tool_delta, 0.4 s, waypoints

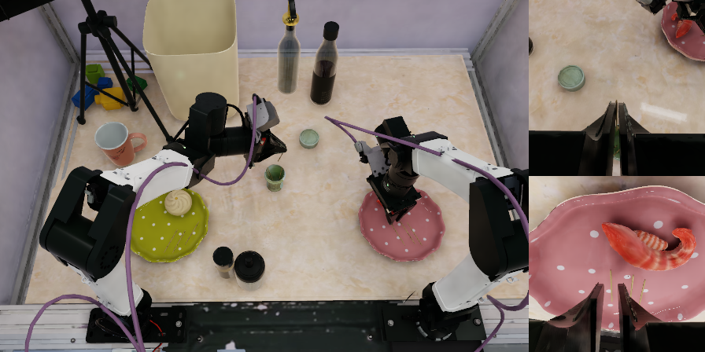R 279 915 392, -2 100 4, 91 0 41, 11. L 28 791 502, 93 27 27, 28 0 -96, 1. Camera 953, -1 88 48, 100 1 0

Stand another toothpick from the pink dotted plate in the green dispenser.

R499499519501501500499 L444500514499500500499
